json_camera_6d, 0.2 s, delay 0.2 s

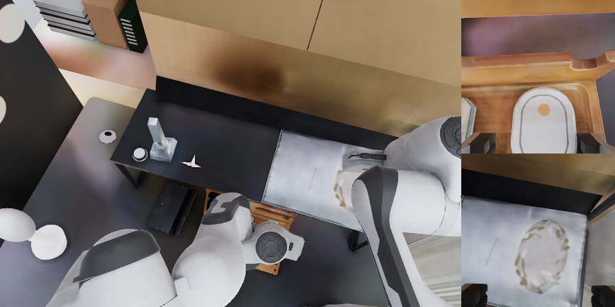R 334 37 763, 1 21 98, 100 9 -3, 78. L 113 240 1040, 8 12 99, 94 31 -12, 59. Camera 1133, 1 -43 -90
{"right": {"position": [0.334, 0.037, 0.763], "rotation": [0.097, -0.973, 0.208, 0.995, 0.092, -0.031], "gripper": 0.078}, "left": {"position": [0.113, 0.240, 1.040], "rotation": [0.324, -0.942, 0.085, 0.942, 0.314, -0.116], "gripper": 0.059}}

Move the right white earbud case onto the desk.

{"right": {"position": [0.334, 0.037, 0.763], "rotation": [0.097, -0.973, 0.208, 0.995, 0.092, -0.031], "gripper": 0.078}, "left": {"position": [0.122, 0.240, 1.049], "rotation": [0.324, -0.943, 0.074, 0.941, 0.313, -0.129], "gripper": 0.061}}
